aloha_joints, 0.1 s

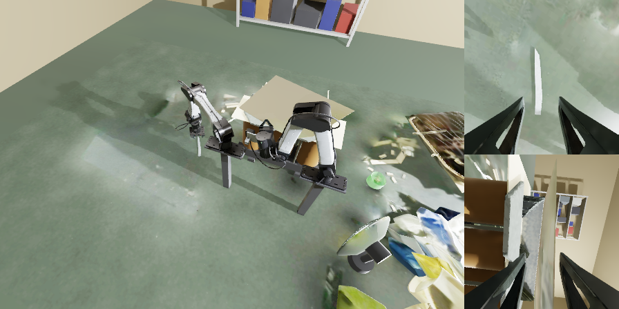R joints 95 114 31 67 78 -80, 138 83 89, 96 28 -6, 3 12 99, 51. L joints 56 169 86 3 5 25, 238 578 -314, 16 9 -98, 51 -86 1, 54. Camera -631 -46 877, 55 23 -81, 38 -93 0
[0.973, 2.955, 1.494, 0.055, 0.085, 0.435, 0.55, 1.655, 1.988, 0.538, 1.170, 1.362, -1.402, 0.51]

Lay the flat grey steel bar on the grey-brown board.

[0.973, 2.955, 1.494, 0.055, 0.085, 0.435, 0.55, 1.690, 1.996, 0.586, 1.158, 1.397, -1.372, 0.52]
